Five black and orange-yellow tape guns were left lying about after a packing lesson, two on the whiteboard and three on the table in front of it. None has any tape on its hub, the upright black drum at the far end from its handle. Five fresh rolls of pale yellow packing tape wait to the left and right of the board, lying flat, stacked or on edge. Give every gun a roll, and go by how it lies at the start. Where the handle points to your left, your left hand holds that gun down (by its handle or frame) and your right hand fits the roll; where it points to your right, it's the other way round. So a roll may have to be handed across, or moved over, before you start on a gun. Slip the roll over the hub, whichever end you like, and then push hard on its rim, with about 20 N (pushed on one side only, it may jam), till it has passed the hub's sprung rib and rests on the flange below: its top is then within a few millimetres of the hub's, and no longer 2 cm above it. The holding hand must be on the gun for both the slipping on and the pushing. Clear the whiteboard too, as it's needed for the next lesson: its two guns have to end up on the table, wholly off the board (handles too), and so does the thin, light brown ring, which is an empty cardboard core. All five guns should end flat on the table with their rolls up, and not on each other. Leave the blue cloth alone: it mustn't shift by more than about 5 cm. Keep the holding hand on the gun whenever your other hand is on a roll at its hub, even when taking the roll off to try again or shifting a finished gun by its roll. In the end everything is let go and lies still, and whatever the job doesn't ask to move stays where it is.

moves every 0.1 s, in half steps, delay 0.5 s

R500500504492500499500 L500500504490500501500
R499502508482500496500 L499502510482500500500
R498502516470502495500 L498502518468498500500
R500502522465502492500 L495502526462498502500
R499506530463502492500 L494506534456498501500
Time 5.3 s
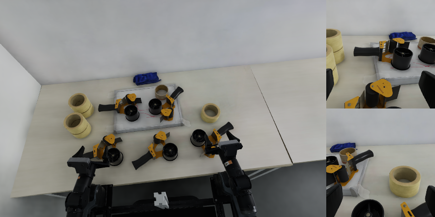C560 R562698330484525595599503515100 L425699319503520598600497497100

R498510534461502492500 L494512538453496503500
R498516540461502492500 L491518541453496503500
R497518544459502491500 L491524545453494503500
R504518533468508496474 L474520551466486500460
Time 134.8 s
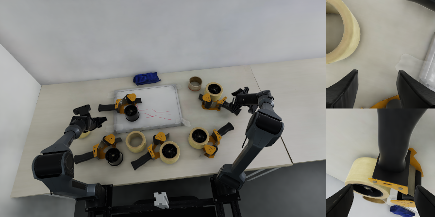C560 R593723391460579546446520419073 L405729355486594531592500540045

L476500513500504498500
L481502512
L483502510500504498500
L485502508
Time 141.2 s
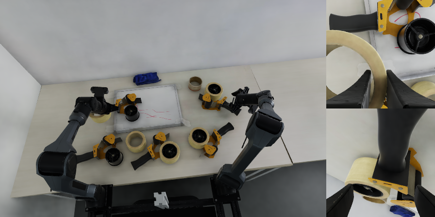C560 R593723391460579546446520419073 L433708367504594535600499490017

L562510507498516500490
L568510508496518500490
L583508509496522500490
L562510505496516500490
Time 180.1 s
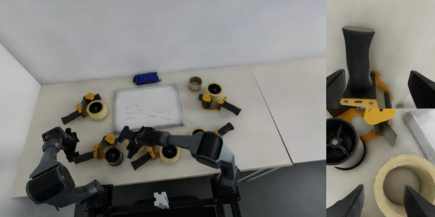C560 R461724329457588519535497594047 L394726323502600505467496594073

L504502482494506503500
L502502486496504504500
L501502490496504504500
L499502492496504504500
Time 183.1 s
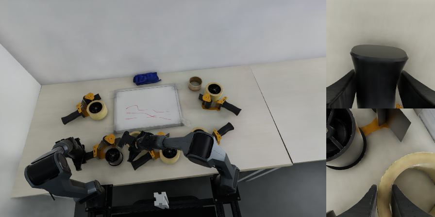C560 R459736328457588518533497594016 L395746317498600499471500596047

R500442500 L500494500
R498414500 L500494500
R491394505504498504490 L500494500
R485392508505498509490 L500494500
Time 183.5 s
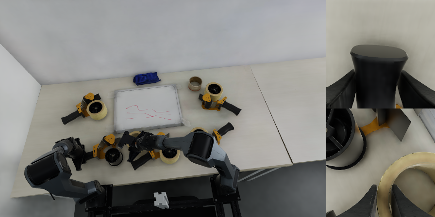C560 R459736328457588518533497594016 L395746317498600499471500596047

R487406509505498507490 L498494500
R489420507505498507490 L498494502
R491436507506498505490 L498494502
R493442509505500507490 L500496502
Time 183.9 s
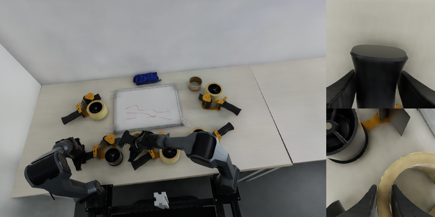C560 R461729327460590516534498594016 L395746317498600499471500596047

R493444509505500507490 L500496502
R491444509505500507490 L500496502
R489444509505500507490 L500496502
R489444509505500507490 L500498504
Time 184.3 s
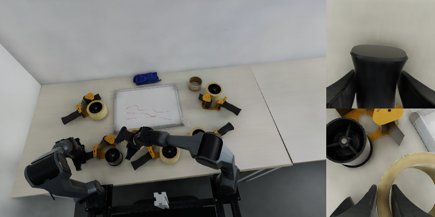C560 R460721327460590516533498594016 L395746317498600499470500596047

R491444509505500507490 L500498504
R493446509505498507490 L500498504
R493452509505498509490 L500498504
R491458507507498509490 L500500504
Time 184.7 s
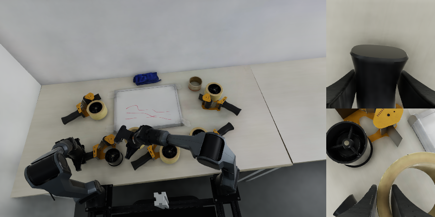C560 R460718327460590516533498594016 L395745316498600499470501595047

R491462507505500509490
R491464507505500507490
R491466509505500507490
R491466509505500507490
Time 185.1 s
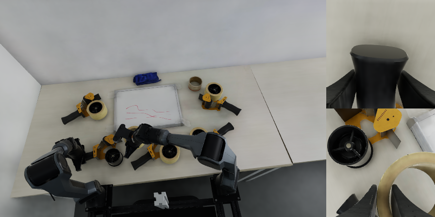C560 R460715327460590516533498594016 L395745316498600499470501595047

R493470507505500507490
R495480506
R498490504
hold
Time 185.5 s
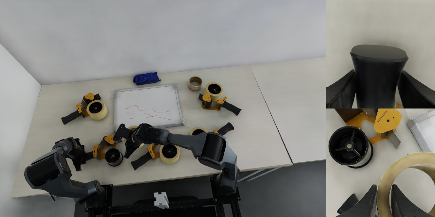C560 R460714327460590516533498594016 L395745316498600499470501595047

hold
hold
hold
R489500493500496500490
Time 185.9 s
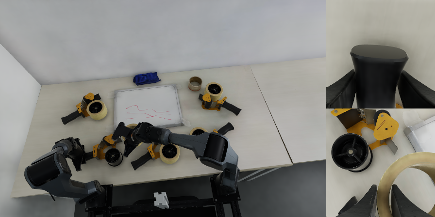C560 R459710328457588518533497594016 L395745316498600499470501596047

R455498473500490500490
R416498444500480500490
R387506413498474498490
R383514394498470496490
R401518396498474496490
R436518422498482496490
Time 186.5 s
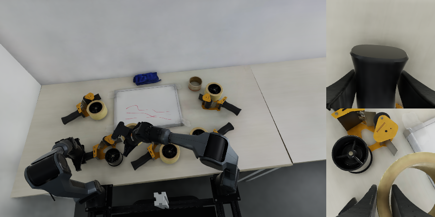C560 R457709327456588518532497595016 L395745316498600499470501596047

R470516458500490496490
R493512489
R500510504
R502508504
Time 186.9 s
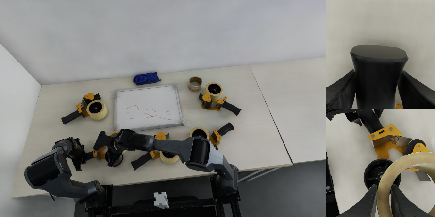C560 R437709312453588511517497599016 L395745316498600499470501596047

R500508504
R500508504
R500508502
R502504502
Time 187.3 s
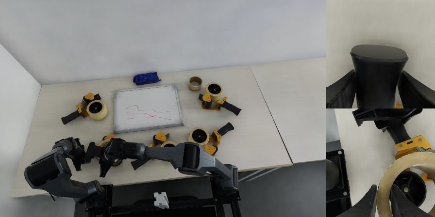C560 R433710306454588509512497599016 L395745316498600499470501596047

hold
hold
hold
R506510501
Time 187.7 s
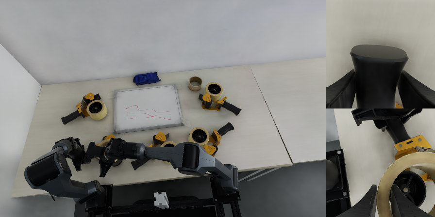C560 R433711306454589509512496599016 L395745316498600499470501596047

R510520501
R512528499
R508524499
R502518498
R498516500499500506490
R496516500
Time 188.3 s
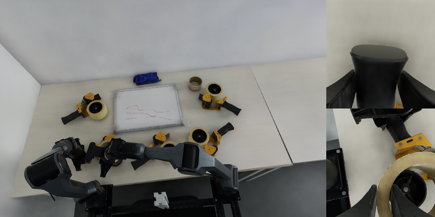C560 R434713307456589509512496599016 L395745316498600499470501596047

R496518500
R492518499
R490520499
R490536497500498502506
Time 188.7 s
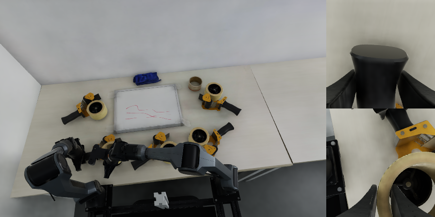C560 R436718307457590509513496599016 L395745316498600499470501596047

R492550497
R496566498
R500570498
R500550500
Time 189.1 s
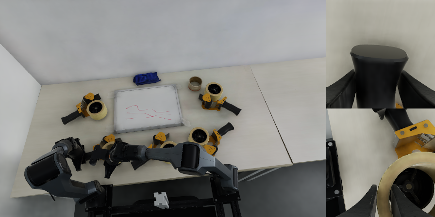C560 R435720307454588509513496599016 L395745316498600499470501596047

R502526500
R502516500500500500520
R502516500500500500520
R504516498498500498512
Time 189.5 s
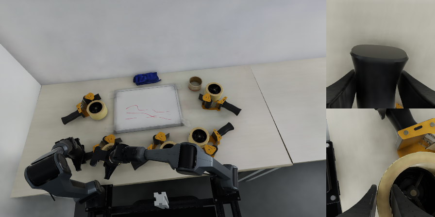C560 R433727307454588509512496599016 L395745316498600499470501596047

R508520497
R508518497
R506516497
R506486503498500496525
